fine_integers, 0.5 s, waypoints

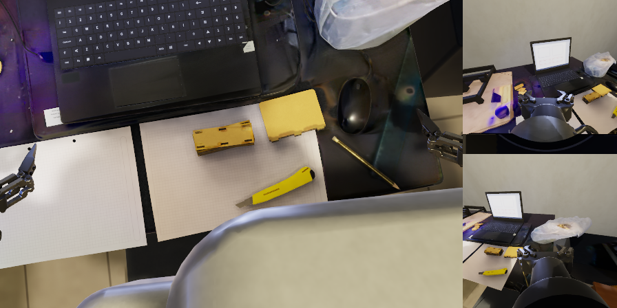R 294 -328 191, 78 24 -59, 27 -96 -3, 89. L 300 320 208, 79 -25 -56, -30 -95 0, 89. Camera 103 13 1071, 16 -2 -99, -11 -99 0
29370,-32776,19058,-26487,-3413,-13468,8940,30033,31997,20766,26253,-4055,13926,8940

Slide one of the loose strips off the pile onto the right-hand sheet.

29370,-32776,19058,-26487,-3413,-13468,8940,30204,26732,18287,26764,-7641,11801,2554
